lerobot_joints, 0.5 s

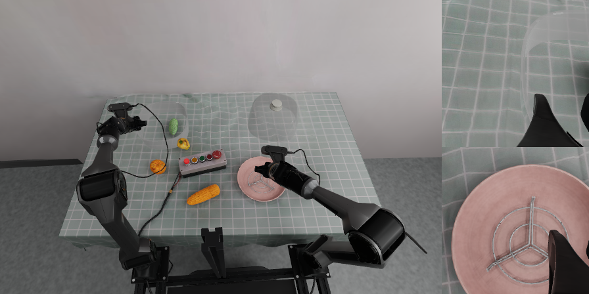R joints 34 77 -45 -33 40 68, 285 -168 103, 51 -3 -86, -18 -98 -8, 24. L joints 13 105 -81 -26 27 31, 497 371 145, 70 0 -71, 4 -100 4, 30. Camera -107 10 884, 54 1 -84, -2 -100 -2
{"right_j1.pos": 33.8, "right_j2.pos": 77.2, "right_j3.pos": -44.5, "right_j4.pos": -32.8, "right_j5.pos": 39.6, "right_j6.pos": 68.0, "right_grip.pos": 24, "left_j1.pos": 13.0, "left_j2.pos": 105.3, "left_j3.pos": -81.1, "left_j4.pos": -26.3, "left_j5.pos": 27.2, "left_j6.pos": 30.9, "left_grip.pos": 31}

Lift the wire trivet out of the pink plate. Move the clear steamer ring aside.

{"right_j1.pos": 36.7, "right_j2.pos": 84.5, "right_j3.pos": -49.2, "right_j4.pos": -37.3, "right_j5.pos": 42.2, "right_j6.pos": 74.6, "right_grip.pos": 24, "left_j1.pos": 14.4, "left_j2.pos": 112.6, "left_j3.pos": -86.7, "left_j4.pos": -28.8, "left_j5.pos": 27.7, "left_j6.pos": 33.1, "left_grip.pos": 30}
